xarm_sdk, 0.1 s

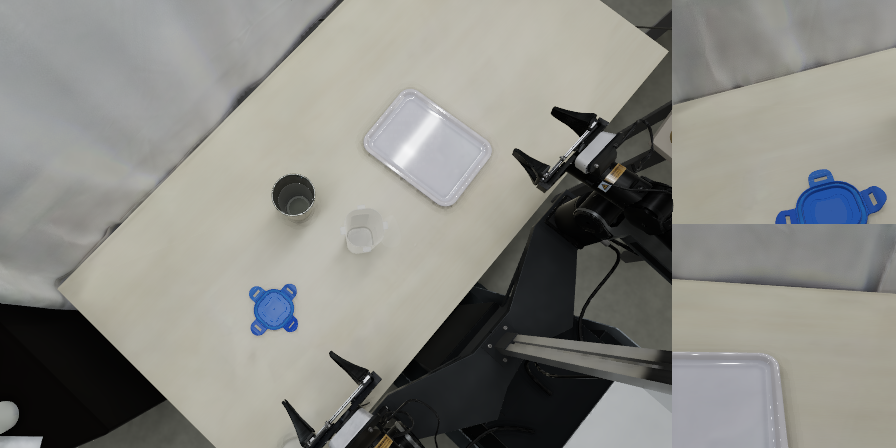R 179 -304 207, 97 -2 -25, 0 -100 9, 99. L 181 298 216, 98 1 -22, -3 -98 -19, 99. Camera 240 174 965, 13 -13 -98, -73 -69 -1
right.set_servo_cartesian([178.5, -304.0, 206.9, 160.9, -74.7, 18.3])
right.set_gripper_position(850)
left.set_servo_cartesian([180.6, 297.6, 216.1, -139.3, -73.0, -41.2])
left.set_gripper_position(850)

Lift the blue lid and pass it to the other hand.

left.set_servo_cartesian([182.5, 298.0, 215.6, -141.3, -70.8, -39.3])
